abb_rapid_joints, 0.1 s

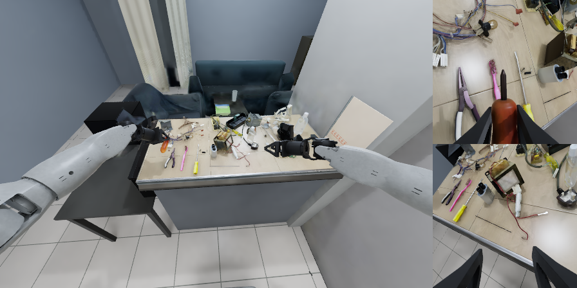R joints -49 -68 65 107 -98 -26 -4, 626 -213 213, 59 60 -54, 45 -80 -40, 50. L joints 60 53 -68 -70 98 46 9, 765 305 162, 46 -56 -69, -23 -83 51, 24. Torso joints -57. Base. Head -3 45. Camera 162 56 704, 71 -3 -70, -4 -100 0
T_ROB_R: MoveAbsJ [-49.1,-67.9,64.9,106.7,-97.9,-25.5,-3.9], vmax, fine, tool0;
T_ROB_R: g_MoveTo 50.4;
T_ROB_L: MoveAbsJ [60.0,53.0,-68.5,-69.7,98.3,46.4,8.6], vmax, fine, tool0;
T_ROB_L: g_MoveTo 24.4;
Set_torso [-56.6];
Set_base [0.0,0.0,0.0];
Set_head [-2.7,44.6];

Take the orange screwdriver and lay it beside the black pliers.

T_ROB_R: MoveAbsJ [-49.4,-69.0,65.1,107.9,-96.5,-27.4,-7.9], vmax, fine, tool0;
T_ROB_R: g_MoveTo 51.5;
T_ROB_L: MoveAbsJ [64.1,53.1,-74.6,-66.9,97.6,47.0,8.1], vmax, fine, tool0;
T_ROB_L: g_MoveTo 0.0;
